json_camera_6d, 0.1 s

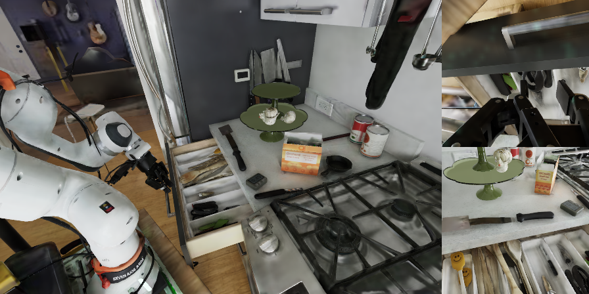R -205 159 847, 56 77 32, 5 -41 91, 38. Camera 592, -10 -82 -56
{"arm": {"position": [-0.205, 0.159, 0.847], "rotation": [-0.829, 0.491, 0.268, 0.050, -0.412, 0.910], "gripper": 0.038}}

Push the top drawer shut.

{"arm": {"position": [-0.241, 0.170, 0.841], "rotation": [-0.810, 0.559, 0.175, -0.043, -0.354, 0.934], "gripper": 0.030}}
